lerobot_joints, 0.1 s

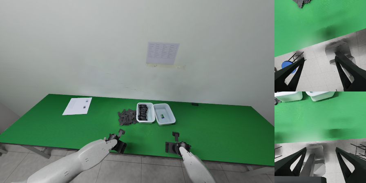R joints 15 -23 15 113 -70 -54 -59, 414 -223 206, 36 -5 -93, -15 -99 0, 89. L joints 16 51 -55 -111 92 54 -55, 421 196 214, 22 0 -97, -37 -92 -8, 89. Torso joints -63. Base. Camera 155 60 985, 76 -1 -65, 0 -100 2
{"right_j1.pos": 15.1, "right_j2.pos": -23.2, "right_j3.pos": 14.9, "right_j4.pos": 112.9, "right_j5.pos": -70.4, "right_j6.pos": -54.3, "right_j7.pos": -59.3, "right_grip.pos": 99, "left_j1.pos": 16.4, "left_j2.pos": 51.2, "left_j3.pos": -54.9, "left_j4.pos": -110.8, "left_j5.pos": 92.0, "left_j6.pos": 53.7, "left_j7.pos": -54.7, "left_grip.pos": 99, "t1.pos": -62.9, "forward.pos": 0.0, "left.pos": 0.0, "turn_left.pos": 0.0}

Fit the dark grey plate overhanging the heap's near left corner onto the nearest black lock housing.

{"right_j1.pos": 15.1, "right_j2.pos": -23.2, "right_j3.pos": 14.9, "right_j4.pos": 112.9, "right_j5.pos": -70.4, "right_j6.pos": -54.3, "right_j7.pos": -59.2, "right_grip.pos": 99, "left_j1.pos": 16.4, "left_j2.pos": 51.2, "left_j3.pos": -54.9, "left_j4.pos": -110.8, "left_j5.pos": 92.0, "left_j6.pos": 53.7, "left_j7.pos": -54.7, "left_grip.pos": 99, "t1.pos": -62.9, "forward.pos": 9.5, "left.pos": -0.5, "turn_left.pos": 0.0}
